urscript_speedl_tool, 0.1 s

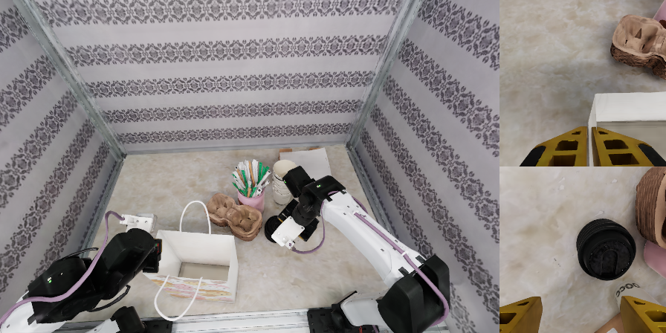R 123 684 313, -16 98 9, -74 -18 65, 52. L -259 590 229, 5 73 69, 100 1 -8, 2. Camera 849, -1 77 63, 100 2 0

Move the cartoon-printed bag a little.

speedl(in_tool([0.000, 0.000, 0.000, 0.00, 0.00, 0.00]), a=5) # right
rq_move(115) # right
speedl(in_tool([-0.001, 0.001, -0.003, 0.00, 0.00, 0.00]), a=5) # left
rq_move(255) # left
